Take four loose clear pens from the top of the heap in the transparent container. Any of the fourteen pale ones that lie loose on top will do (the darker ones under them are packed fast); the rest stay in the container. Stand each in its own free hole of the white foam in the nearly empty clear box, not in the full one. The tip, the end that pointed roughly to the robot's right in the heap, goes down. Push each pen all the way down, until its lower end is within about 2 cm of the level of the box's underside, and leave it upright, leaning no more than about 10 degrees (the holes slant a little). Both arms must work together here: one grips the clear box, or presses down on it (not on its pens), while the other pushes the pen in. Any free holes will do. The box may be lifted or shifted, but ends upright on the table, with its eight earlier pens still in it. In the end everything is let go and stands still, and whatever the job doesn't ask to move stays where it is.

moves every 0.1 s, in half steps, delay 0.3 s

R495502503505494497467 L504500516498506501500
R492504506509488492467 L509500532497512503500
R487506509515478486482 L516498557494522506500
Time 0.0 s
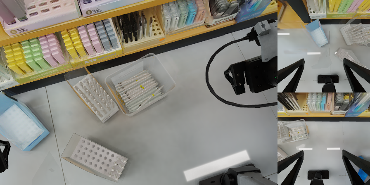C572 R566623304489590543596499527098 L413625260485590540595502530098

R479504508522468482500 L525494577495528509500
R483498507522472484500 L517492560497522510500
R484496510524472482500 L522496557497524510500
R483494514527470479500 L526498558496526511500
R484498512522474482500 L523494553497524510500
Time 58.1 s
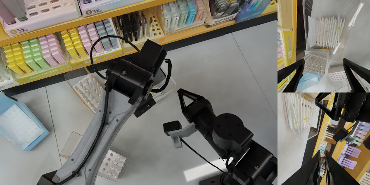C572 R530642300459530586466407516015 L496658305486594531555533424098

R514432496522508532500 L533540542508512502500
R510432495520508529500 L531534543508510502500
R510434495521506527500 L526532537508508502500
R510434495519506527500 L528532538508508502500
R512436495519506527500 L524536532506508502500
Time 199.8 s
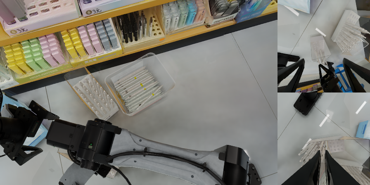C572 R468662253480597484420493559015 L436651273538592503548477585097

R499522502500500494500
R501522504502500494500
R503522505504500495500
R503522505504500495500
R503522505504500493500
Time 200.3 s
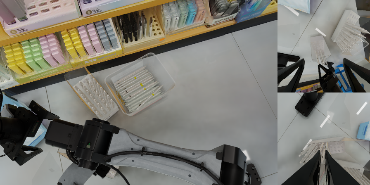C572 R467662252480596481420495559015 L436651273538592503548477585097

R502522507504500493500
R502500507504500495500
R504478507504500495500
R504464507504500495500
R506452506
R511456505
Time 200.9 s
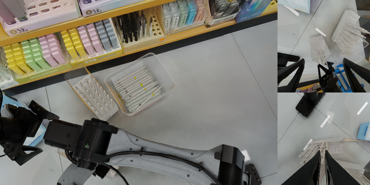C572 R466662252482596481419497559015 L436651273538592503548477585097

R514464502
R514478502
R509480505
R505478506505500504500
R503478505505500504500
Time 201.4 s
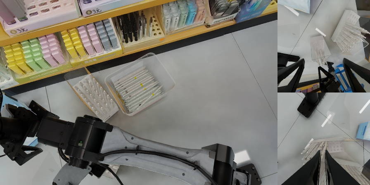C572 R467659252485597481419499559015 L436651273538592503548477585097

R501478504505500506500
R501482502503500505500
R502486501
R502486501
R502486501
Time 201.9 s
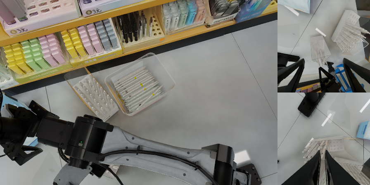C572 R467658253485597482420498559015 L436651273538592503548477585097

R502486501
R502488501
R500492500
hold
hold
hold
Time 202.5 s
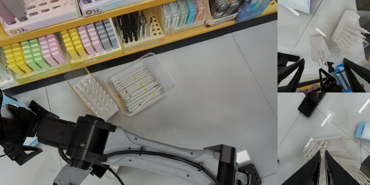C572 R467656253483597483419496559015 L436651273538592503548477585097

R494502500500488500535
R489504501502476501535
R489518503501474498519
R493548502499478491500
R500570500498486487500
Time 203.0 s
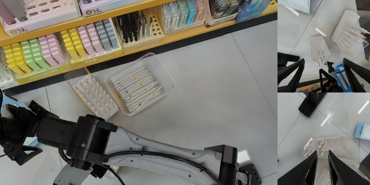C572 R467653253481597483417493556049 L436651273538592503548477585097

R501570498497492489500
R498564499496496493500
R494548500
R489536501
R491532501
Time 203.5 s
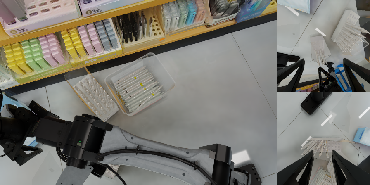C572 R467659253486597482412496548049 L436651273538592503548477585097

R491530501
R494532500
R496524501
R496518501
R496512499
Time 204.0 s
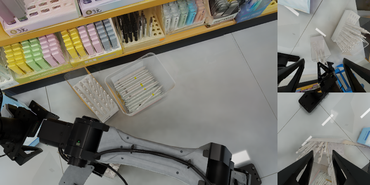C572 R466664253486597482412496547049 L436651273538592503548477585097

R496508499
R498508499
R500508500
R501506498
hold
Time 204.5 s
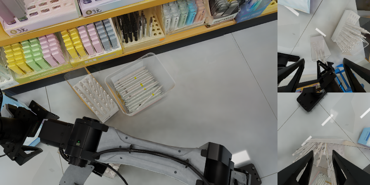C572 R465665253485597482412496547049 L436651273538592503548477585097

hold
hold
hold
hold
hold
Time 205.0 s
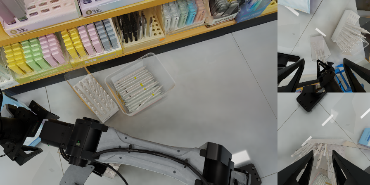C572 R465666253486597481412496547049 L436651273538592503548477585097

R500500500500500500475
R500500500501500498475
R500500500501500498487
hold
hold
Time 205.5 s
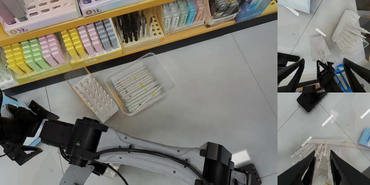C572 R465666253486597481412496547025 L436651273538592503548477585097

hold
hold
hold
R499504502
R501506502
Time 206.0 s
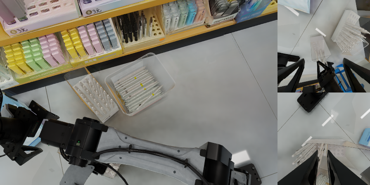C572 R465666253485597481412496547025 L436651273538592503548477585097

R501506502
R499506502
R499506502
R499506502
R499506502
R500506500
R499506502
R499506502
R499506502
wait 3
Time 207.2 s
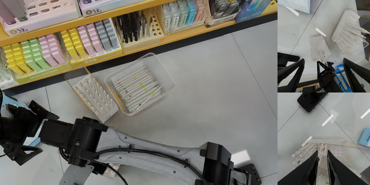C572 R465666253486597481412497547025 L436651273538592503548477585098

hold
R500498500499500502518
R500498500499500502518
R500498500499500502509
hold
hold
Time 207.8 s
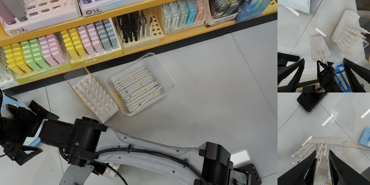C572 R466666253486597481412497547042 L436651273538592503548477585098

hold
R499480498
R499462498
R507428496
R520410496
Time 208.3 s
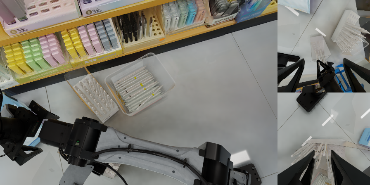C572 R465666253486597481412496547042 L436651273538592503548477585098

R560418489499500496500
R591430484498500493500
R584458486496500493500
R552460493
R521472498
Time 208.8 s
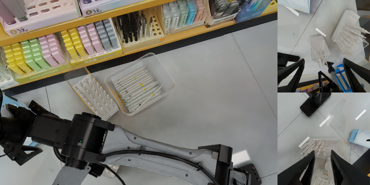C572 R468652252483597482412494547042 L436651273538592503548477585098

R511490497
R510494495
R509492497
R507492496
R507490496
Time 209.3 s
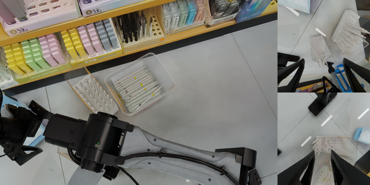C572 R474648252483597482412494547042 L436651273538592503548477585098

R505490497
R503492497
R501496498
hold
hold
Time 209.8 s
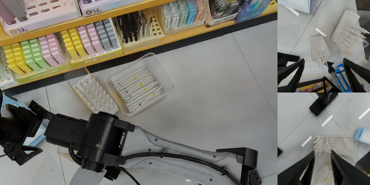C572 R475647251483597481412494547042 L436651273538592503548477585098

hold
R492506506501500498516
R484510512501500498516
R469520518501500498509
R455536524
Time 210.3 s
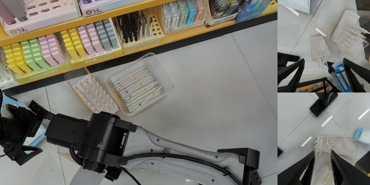C572 R475647251483597481412494547049 L436651273538592503548477585098

R449562524499500491500
R450574520499500489500
R460560513500500494500
R471554506
R474548503
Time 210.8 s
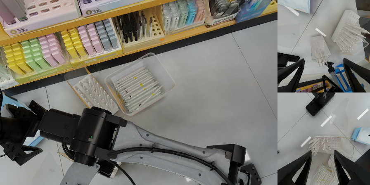C572 R469651254484597481412495548058 L436651273538592503548477585098

R477552499
R477540501
R477532501
R481528500
R485528500
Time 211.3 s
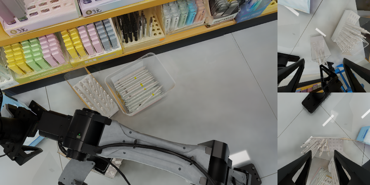C572 R467660255487597480412498548058 L436651273538592503548477585098

R486520498
R485516500
R485514500
R488514498
R490508497
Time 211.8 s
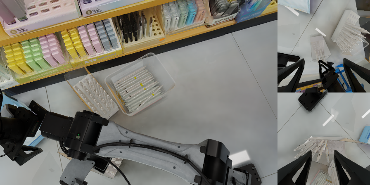C572 R466665255487597480412498548058 L436651273538592503548477585098

R490502499
R490498497
R490496497
R492496498
R492496498
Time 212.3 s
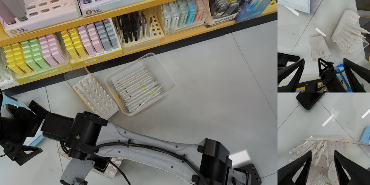C572 R466667255487597480412498548058 L436651273538592503548477585098

R495496496
R497496497
hold
hold
R501502504
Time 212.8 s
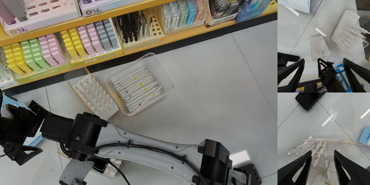C572 R465666254485597480412496547058 L436651273538592503548477585098

R501502504
hold
hold
R499502502501500498463
R499502502499500498463
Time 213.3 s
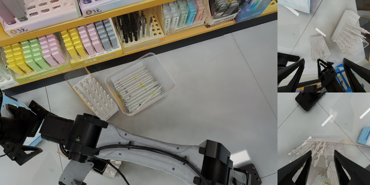C572 R465666255485597481412496548058 L436651273538592503548477585098

R500502500499500498479
hold
R500504500
R500506500
R500508500
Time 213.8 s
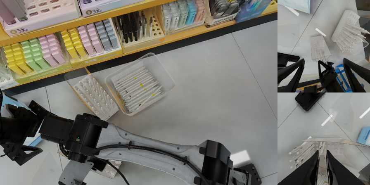C572 R465665255485597481412495548021 L436651273538592503548477585098

R500512500
R500512500
R500510500
R500506500
hold
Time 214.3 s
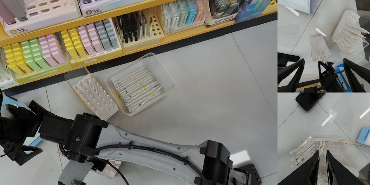C572 R465665255485597481412496548021 L436651273538592503548477585098

hold
hold
R500500500500500500530
R501500498500500500530
R500500500500500500516
hold
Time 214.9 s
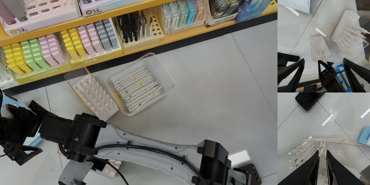C572 R465666255486597481412497548034 L436651273538592503548477585098

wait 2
R498480499
R496462499
R506430500499500502500
R522412496499500502500
R560414489499500502500
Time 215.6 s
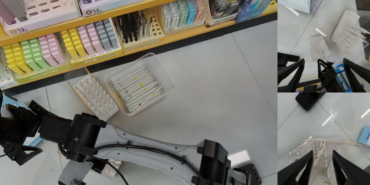C572 R464664255485597481412496548050 L436651273538592503548477585098

R589420481499498504500
R581442483
R547446491501498509500
R513464498501498511500
R505488497
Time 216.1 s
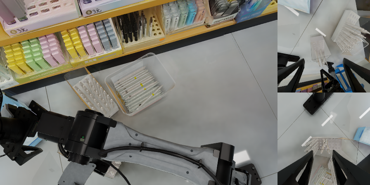C572 R473652253485597481412496548050 L436651273538592503548477585098

R505492497
R504492499
R502488499
R500486500502500507500
R500486500
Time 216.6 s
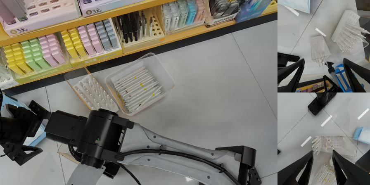C572 R474649253483597481412494547050 L436651273538592503548477585098

R500490500
R498496499
hold
hold
hold
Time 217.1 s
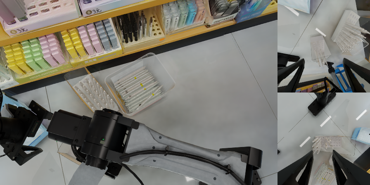C572 R474647253480596482412491547050 L436651273538592503548477585098

hold
hold
hold
hold
hold
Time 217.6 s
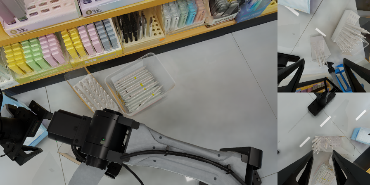C572 R474647253480596482412491547050 L436651273538592503548477585098

hold
hold
hold
hold
hold
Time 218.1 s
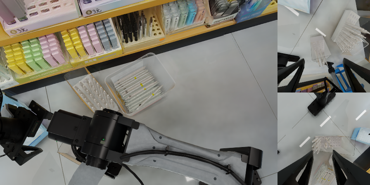C572 R474647253480596482412491547050 L436651273538592503548477585098

hold
hold
hold
hold
hold
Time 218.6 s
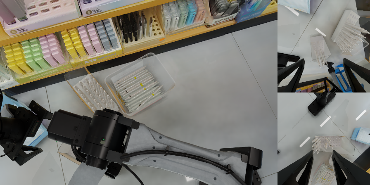C572 R474647253480596482412491547050 L436651273538592503548477585098

done
